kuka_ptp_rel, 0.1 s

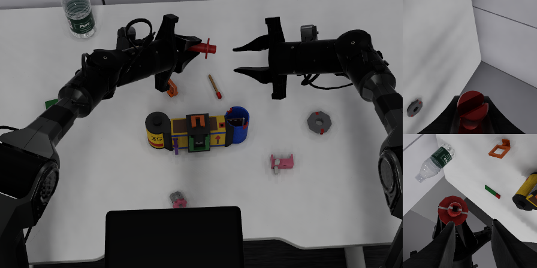R joints 8 106 -77 68 54 33, 422 -89 210, 35 79 -51, -76 -8 -65, 31. L joints -24 112 -80 -82 26 -13, 464 1 199, 53 -70 -47, 52 -17 84, 17. Camera -193 17 1144, 45 -2 -89, -5 -100 0

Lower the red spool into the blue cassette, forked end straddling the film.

R: PTP_REL {A1 0.31, A2 0.37, A3 -0.16, A4 0.99, A5 -0.46, A6 0.56}
R: GRIP(30.5)
L: PTP_REL {A1 0.38, A2 -0.36, A3 0.45, A4 -0.76, A5 0.48, A6 -0.50}
L: GRIP(2.2)
